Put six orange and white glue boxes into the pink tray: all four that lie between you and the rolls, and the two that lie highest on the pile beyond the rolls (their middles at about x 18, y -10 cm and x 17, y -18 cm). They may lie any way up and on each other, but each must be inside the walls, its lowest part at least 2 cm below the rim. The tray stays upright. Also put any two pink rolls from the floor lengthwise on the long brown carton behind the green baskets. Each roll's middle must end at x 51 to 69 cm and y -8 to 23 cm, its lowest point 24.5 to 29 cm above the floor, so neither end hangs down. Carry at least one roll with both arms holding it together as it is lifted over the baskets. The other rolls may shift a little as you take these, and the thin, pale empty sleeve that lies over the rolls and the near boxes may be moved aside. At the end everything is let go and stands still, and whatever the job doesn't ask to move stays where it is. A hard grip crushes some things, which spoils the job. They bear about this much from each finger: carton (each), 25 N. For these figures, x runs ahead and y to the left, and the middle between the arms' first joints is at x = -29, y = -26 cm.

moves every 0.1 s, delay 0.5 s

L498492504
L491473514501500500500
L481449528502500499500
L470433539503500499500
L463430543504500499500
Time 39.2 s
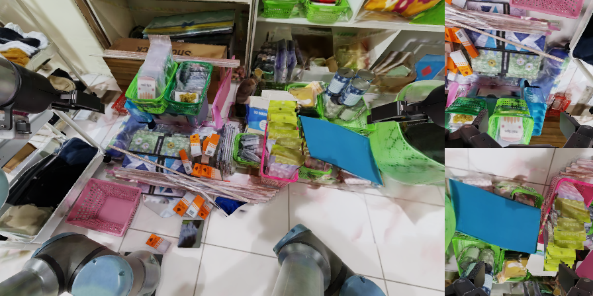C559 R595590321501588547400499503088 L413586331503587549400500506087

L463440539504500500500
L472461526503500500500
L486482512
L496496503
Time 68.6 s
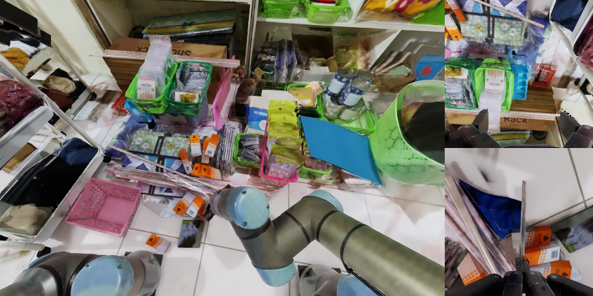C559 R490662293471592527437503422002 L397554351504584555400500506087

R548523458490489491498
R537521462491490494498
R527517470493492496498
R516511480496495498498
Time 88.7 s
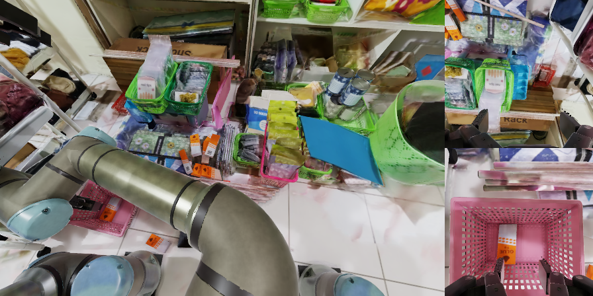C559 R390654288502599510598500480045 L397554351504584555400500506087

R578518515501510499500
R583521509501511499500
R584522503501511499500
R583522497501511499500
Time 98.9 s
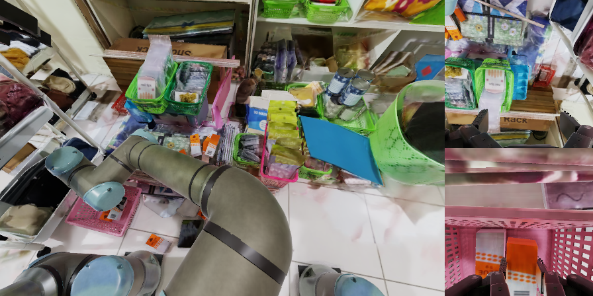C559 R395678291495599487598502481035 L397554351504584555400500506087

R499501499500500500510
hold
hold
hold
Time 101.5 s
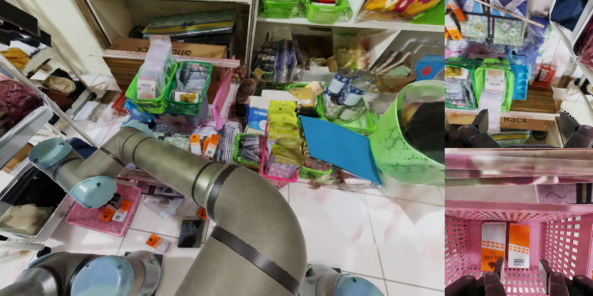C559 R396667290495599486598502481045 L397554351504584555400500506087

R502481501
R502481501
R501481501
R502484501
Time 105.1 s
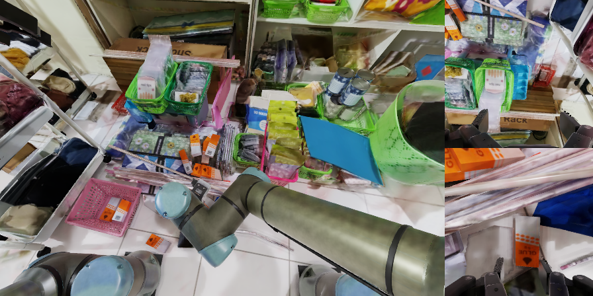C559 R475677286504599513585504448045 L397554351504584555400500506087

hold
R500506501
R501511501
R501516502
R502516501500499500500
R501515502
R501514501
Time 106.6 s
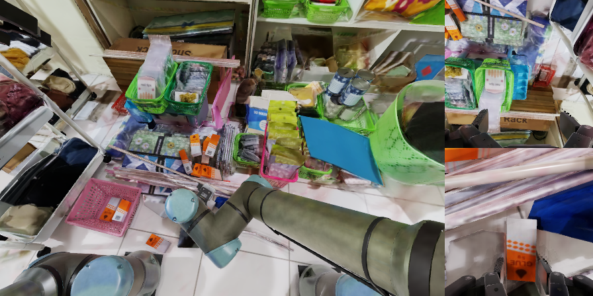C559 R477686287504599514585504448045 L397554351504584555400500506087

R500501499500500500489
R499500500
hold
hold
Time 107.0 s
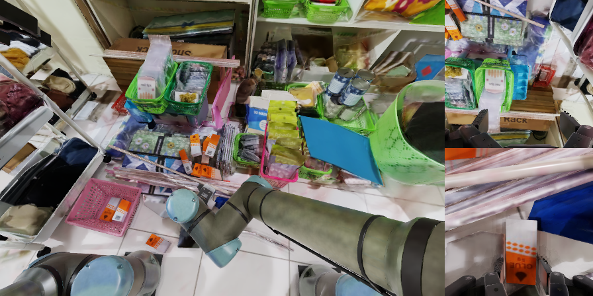C559 R477687287504599514585504448045 L397554351504584555400500506087

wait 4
R500495499
R500489498
R498484496
R497484495
R496484496
R496483498
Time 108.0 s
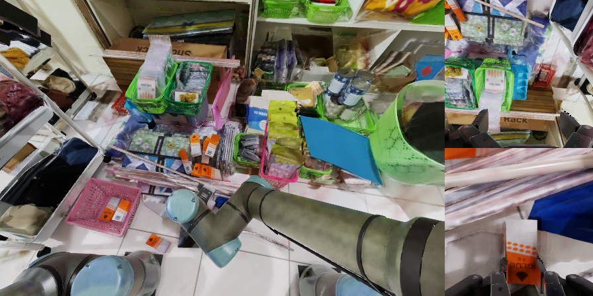C559 R477687287504599514585504448035 L397554351504584555400500506087

R496482500
R496482500
R497483500
R496483500
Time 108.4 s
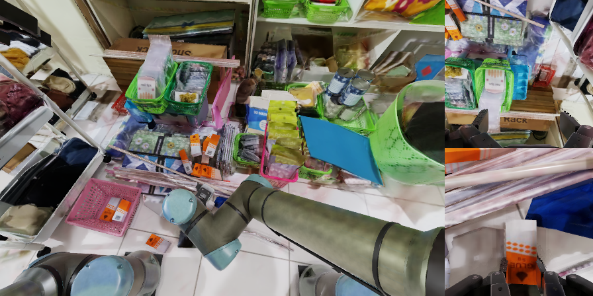C559 R476682286504599513585504448035 L397554351504584555400500506087

R497482500
R496483500
R497483500
R496484500
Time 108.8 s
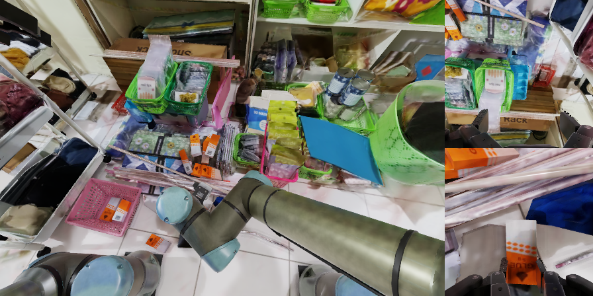C559 R475677285504599513585504448035 L397554351504584555400500506087

R498488501
R499494501
R500498501
hold
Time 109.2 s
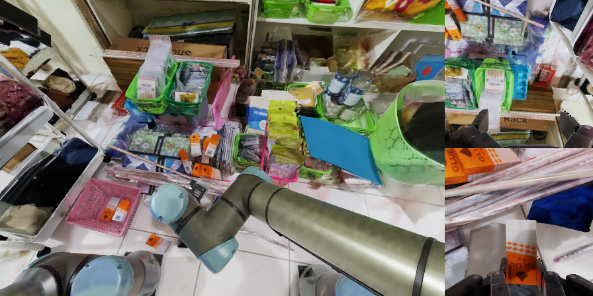C559 R474671285504599513585504448035 L397554351504584555400500506087

hold
hold
hold
hold
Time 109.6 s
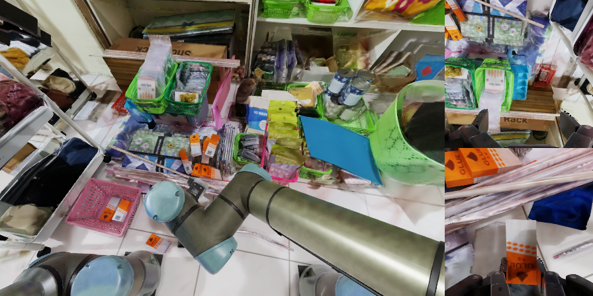C559 R473667285504599514585504448035 L397554351504584555400500506087

hold
R497499502500499500500
R489497505
R475493510499497499500
R461490513499496499500
R448488516499495499500
R439487516500494499500
R430487516499493499500
R425488514499492499500
R420491510499492499500
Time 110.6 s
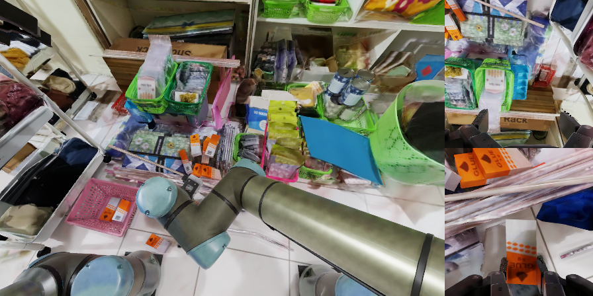C559 R469666286504599514586504449035 L397554351504584555400500506087

R419494505500492498500
R419497500500492498500
R423500495500492498500
R428503490499493499500
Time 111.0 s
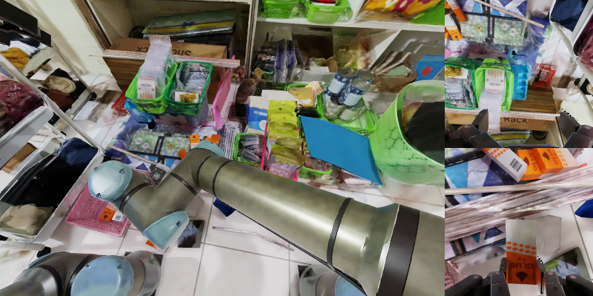C559 R448660293504599514589503455035 L397554351504584555400500506087

R434505487499493499500
R442507485499493499500
R451508484500494499500
R462508485500495499500
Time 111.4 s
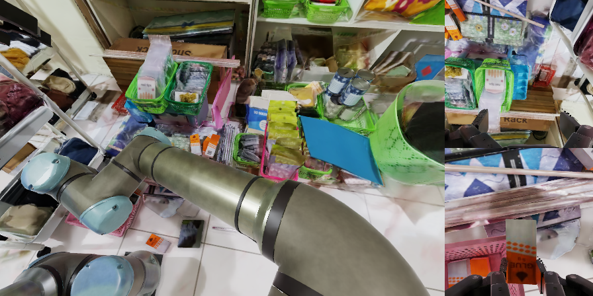C559 R419657295504599514593501464035 L397554351504584555400500506087

R472507488500497499500
R483505491
R493504495
R498503498
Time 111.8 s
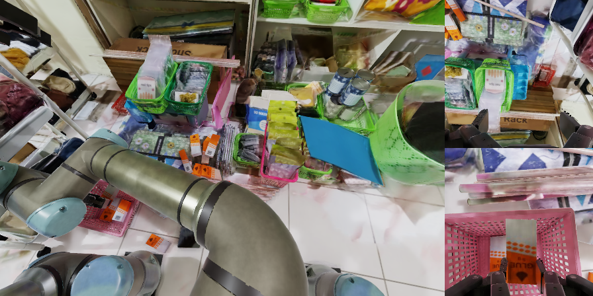C559 R392658291504599513597500474035 L397554351504584555400500506087

R500503499
R500503499
R500502499
hold
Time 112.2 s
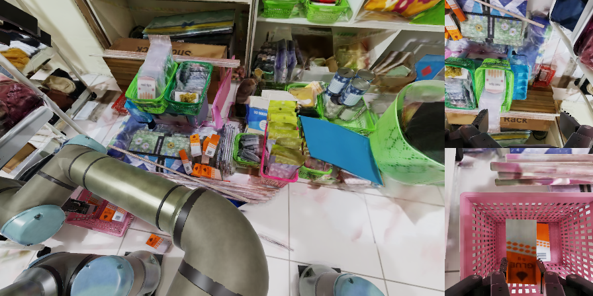C559 R383659287504599513597499477035 L397554351504584555400500506087

hold
hold
hold
hold
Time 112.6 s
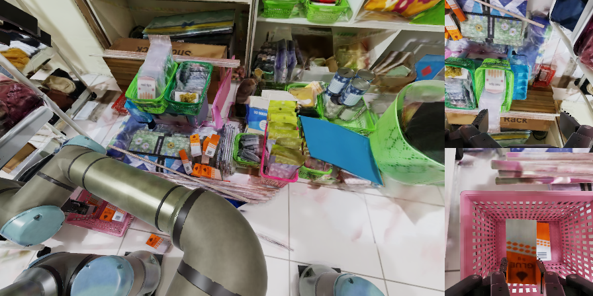C559 R382660287504599513597499477035 L397554351504584555400500506087

hold
R501507500
R501512500500499500500
R501517500
R501517501
R501517501500499499500
R501517501
R501516501
R500514500
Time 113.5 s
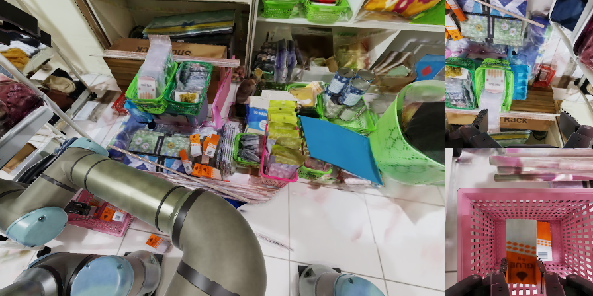C559 R382663287504599513598499478035 L397554351504584555400500506087

R501514500
R500515500
R500517500
R500516501
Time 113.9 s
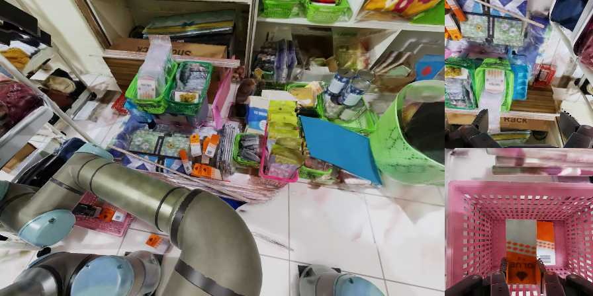C559 R383669287505599513598498479035 L397554351504584555400500506087

R501512500
R501509500
R500505501500499500510
R500503501500499500510
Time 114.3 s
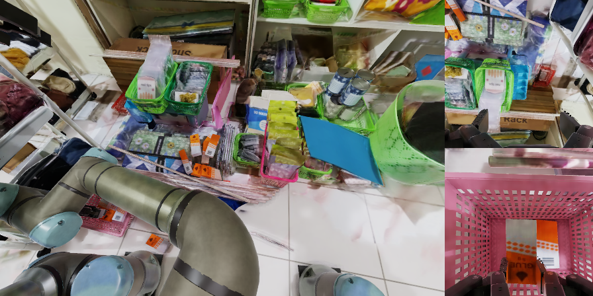C559 R383674287505599513598498479035 L397554351504584555400500506087

R500501501500499500510
hold
hold
hold
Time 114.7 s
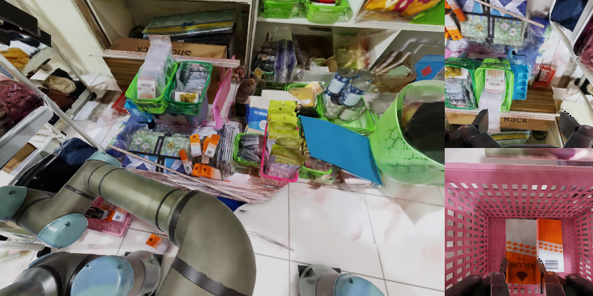C559 R383678287505599513598498479035 L397554351504584555400500506087

hold
hold
hold
hold
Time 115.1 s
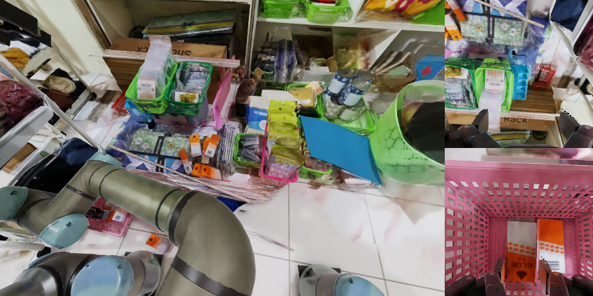C559 R383678287505599514598498480045 L397554351504584555400500506087

R500494500
R500488500
R500482500
R500479500
R501480500
R502480500
R502480500
R503480499
R504481499
R505481499
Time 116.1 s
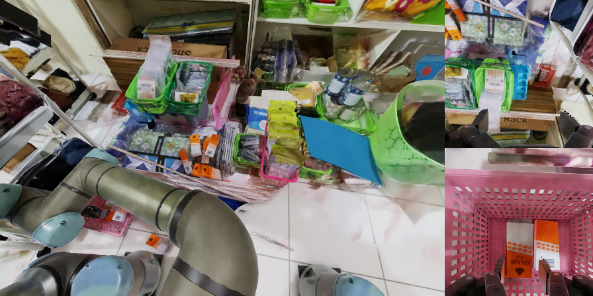C559 R383674287505599513598497480045 L397554351504584555400500506087

R505482499
R505481499
R505481499
R505481499
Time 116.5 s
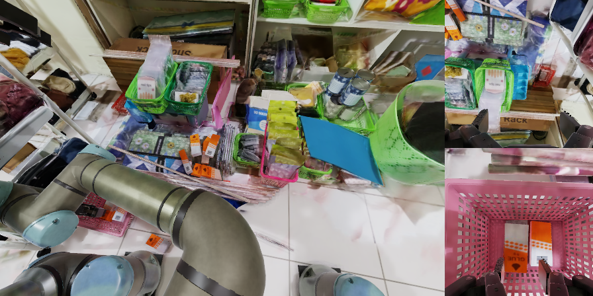C559 R384669286505599513598497480045 L397554351504584555400500506087

R506482499
R506483499
R506483499
R505483499
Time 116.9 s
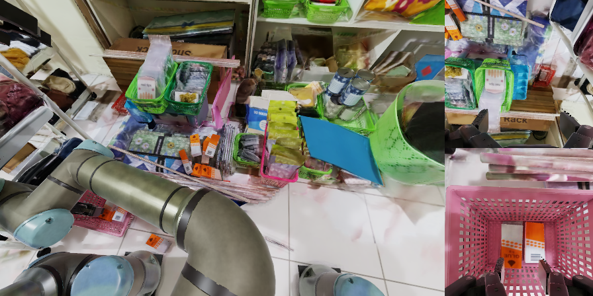C559 R386662286505599513598498480045 L397554351504584555400500506087

R503487499
R501493500
R500496500
R500497500
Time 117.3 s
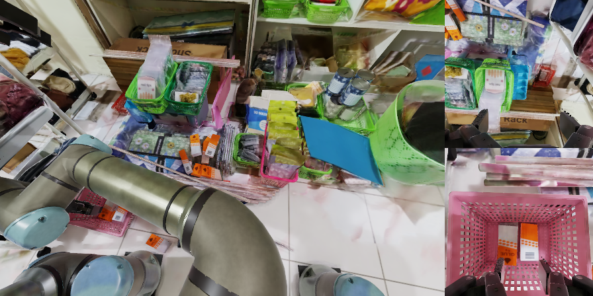C559 R388657286505599513598498480045 L397554351504584555400500506087

R500497500
R499497500
R499497500
R500498500
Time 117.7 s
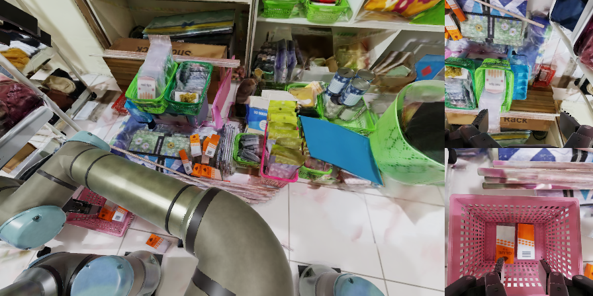C559 R389654286505599513598498480045 L397554351504584555400500506087

hold
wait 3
R500500500500501500500
R502501500500504501500
R505503500500508503500
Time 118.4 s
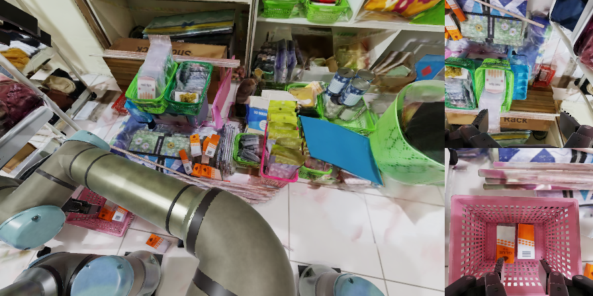C559 R389653286505599514598498480045 L397554351504584555400500506087

R509504500500513505500
R512505500500516507500
R516506500500520509500
R520508499499523510500
R524508497499526511500
R528509496498527511500
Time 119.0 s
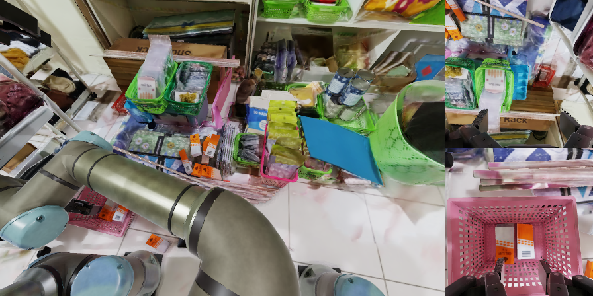C559 R390654286504599513596500474045 L397554351504584555400500506087

R532510494498529512500
R535510492497530513500
R538510488496531514500
R542511486495531514500
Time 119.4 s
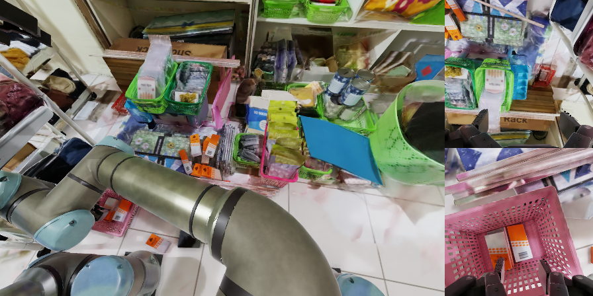C559 R396656285496599513586510450045 L397554351504584555400500506087

R545511484494531514500
R546511482494531514500
R547510480493530514500
R546510479492529514500
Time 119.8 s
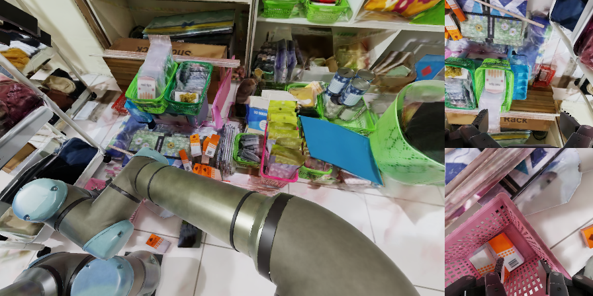C559 R408660283485598513560520422045 L397554351504584555400500506087

R546509478492526513500
R544508478493524512500
R541507478493522511500
R536506479493520510500
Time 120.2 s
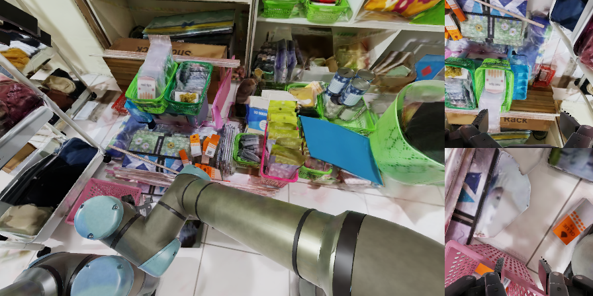C559 R424664277473595515521521405045 L397554351504584555400500506087

R532506481494517509500
R527505484495513507500
R520503489496509505500
R511501493497506503500
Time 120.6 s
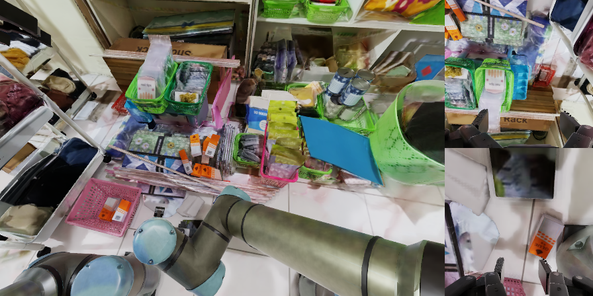C559 R439666270464592516490513401045 L397554351504584555400500506087

R505501497499503501500
R501501499
hold
hold
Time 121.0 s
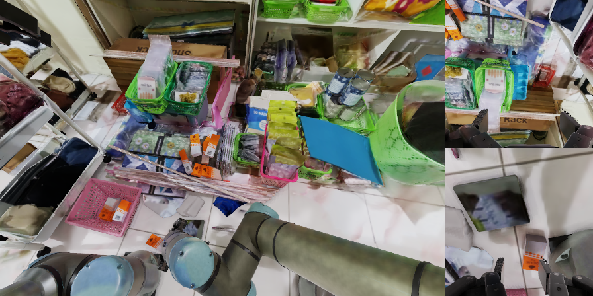C559 R452669263457588518466502406045 L397554351504584555400500506087

hold
R497505498499500499500
R493510498498499498500
R489513497497500497500
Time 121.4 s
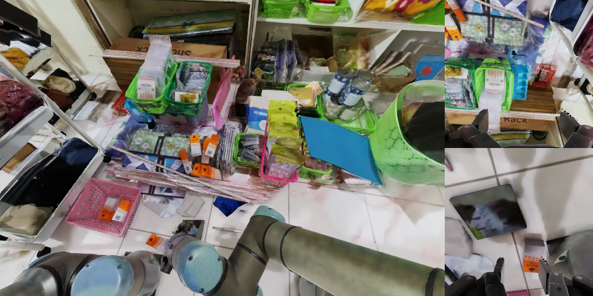C559 R454669262456588518462500407045 L397554351504584555400500506087

R489512497497500497500
R490511497498500497500
R493509498
R493509499498500498500
R494508499
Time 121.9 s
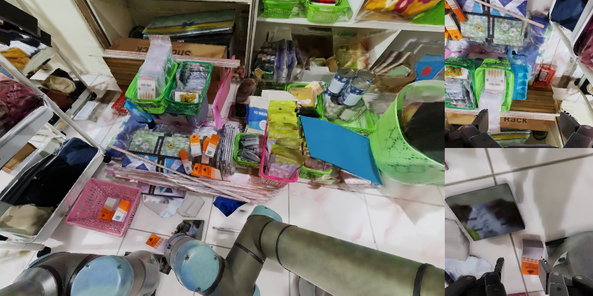C559 R453670262457588517462500407045 L397554351504584555400500506087

R493508499498500498500
R495508498
R495507498499500498500
R496506498
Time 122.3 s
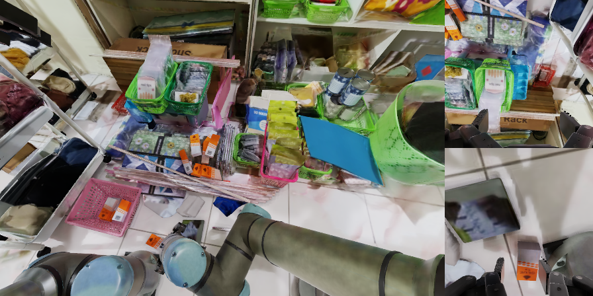C559 R449674261460590515463498407045 L397554351504584555400500506087

R495505499498500498500
R496505499
R496505499
R497505499
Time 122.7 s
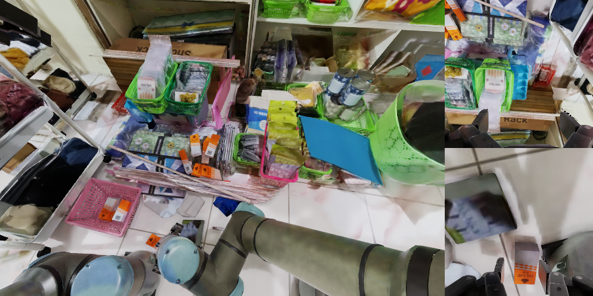C559 R447677260462591513463497407045 L397554351504584555400500506087

R497504499
R498503500499500499500
R498503500
R498502500
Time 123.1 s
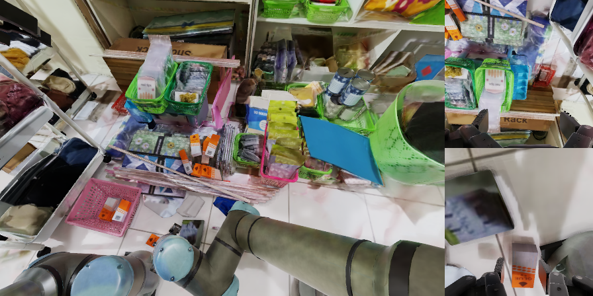C559 R445679260463592511463496407045 L397554351504584555400500506087

R499502500
R498502499
R499503499
R498503499
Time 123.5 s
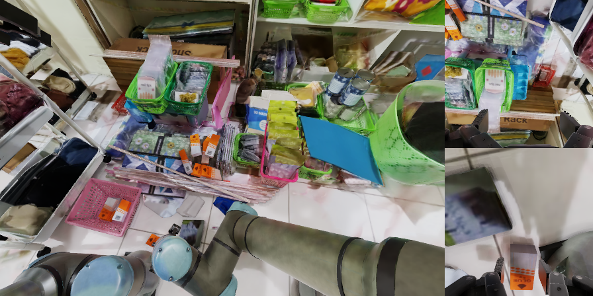C559 R444680260464593511463496407045 L397554351504584555400500506087

R499502500
R499503500
R499503500
R498503500
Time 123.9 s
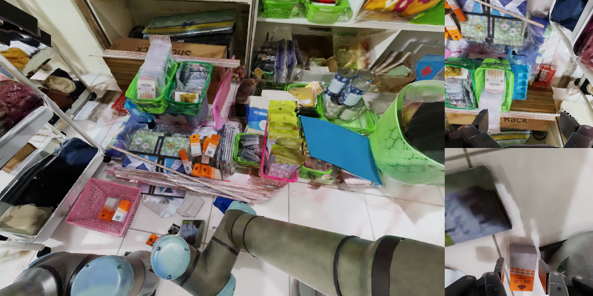C559 R444681260464593510463496407045 L397554351504584555400500506087

R498503499
R498503499
R499502499
hold
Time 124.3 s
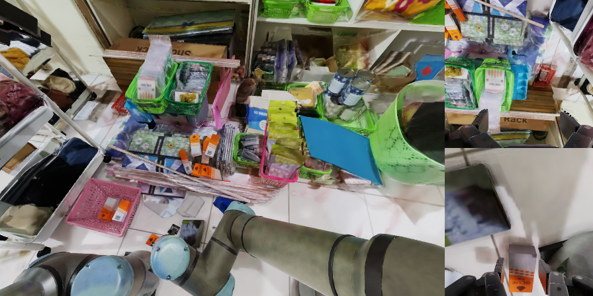C559 R443682259464593510463496407045 L397554351504584555400500506087

hold
hold
hold
R498505501
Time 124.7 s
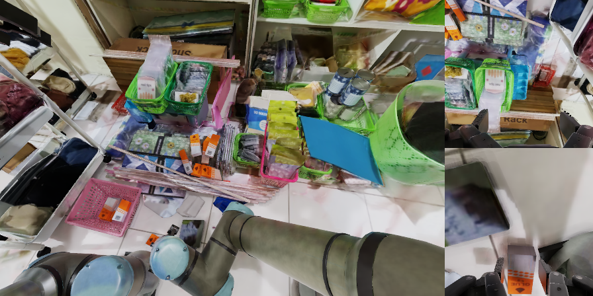C559 R443683259464593510463496407045 L397554351504584555400500506087

R496511502
R495511502
R496508501
R498504500
R499505500
R499503500
hold
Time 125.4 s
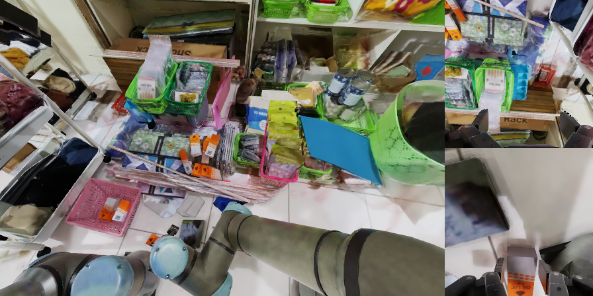C559 R442685260464593510463496407045 L397554351504584555400500506087

R500500500500500500492
R500500500500500500492
R500500500500500500492
hold
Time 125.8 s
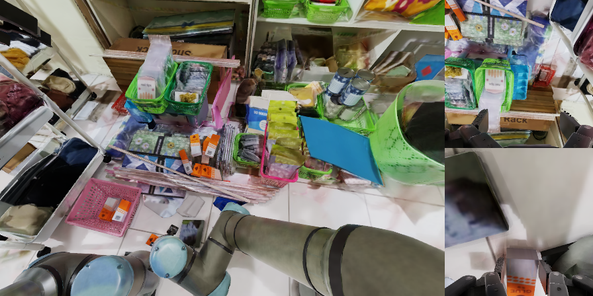C559 R441687260464593510463496407045 L397554351504584555400500506087

hold
hold
hold
hold
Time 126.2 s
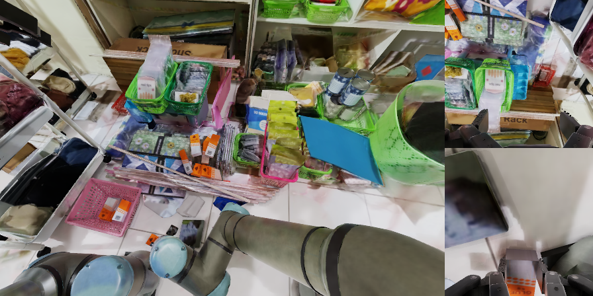C559 R441687260464593510463496407037 L397554351504584555400500506087

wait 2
R501494501
R501489502
R502485506
R502485509
R503485510
R503485509
R503486509
R503487509
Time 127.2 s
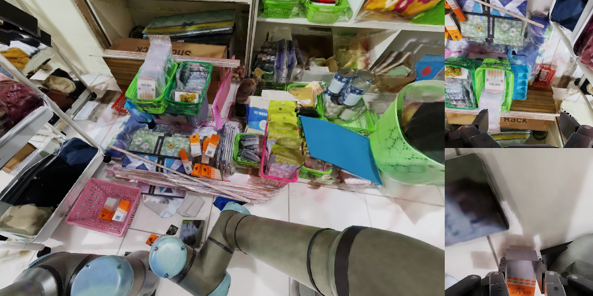C559 R441686260464593510463496407037 L397554351504584555400500506087

R502487508
R501486508
R499484507
R499483506
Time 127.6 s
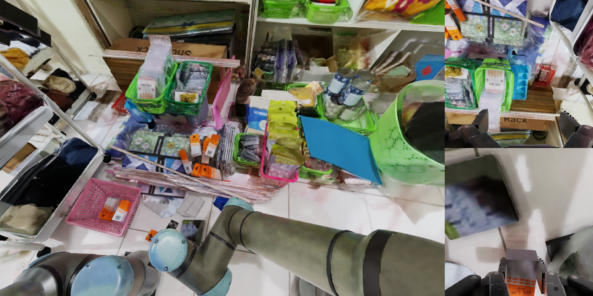C559 R442680263464593510463496407037 L397554351504584555400500506087

R498483504
R498483504
R497483504
R498482505
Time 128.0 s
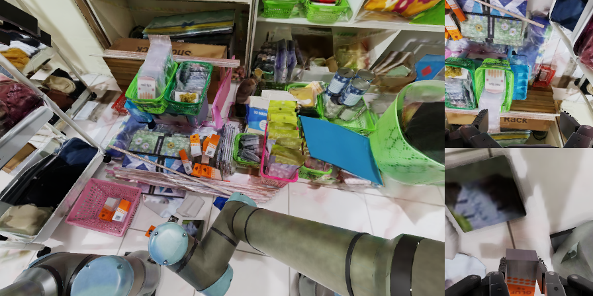C559 R443676266464593510463496407037 L397554351504584555400500506087

R498482505
R499485504
R498486503
R498486503
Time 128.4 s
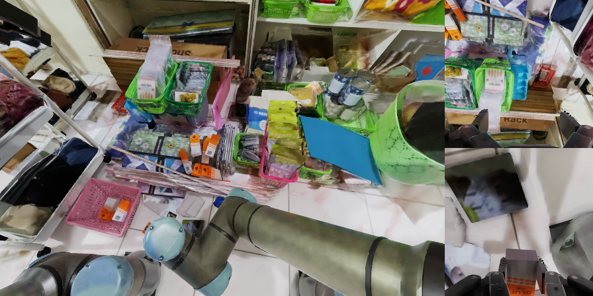C559 R443671267464593510463496407037 L397554351504584555400500506087

R498489503
R500494502
hold
hold
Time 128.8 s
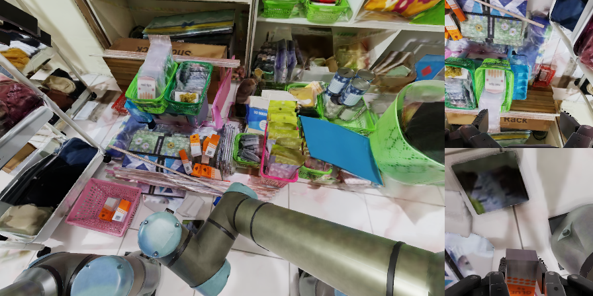C559 R442664269464593510463496407037 L397554351504584555400500506087

hold
hold
R499500501500499500500
R496500502500497499500
